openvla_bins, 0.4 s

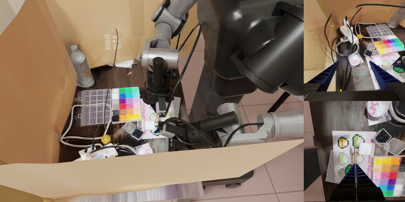R 22 46 919, 1 71 70, -99 9 -8, 4. L 11 159 759, -80 28 53, 8 -83 56, 103. Camera 827, 0 -56 -83

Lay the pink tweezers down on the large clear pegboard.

157 112 146 130 128 131 0 128 128 128 128 128 128 255
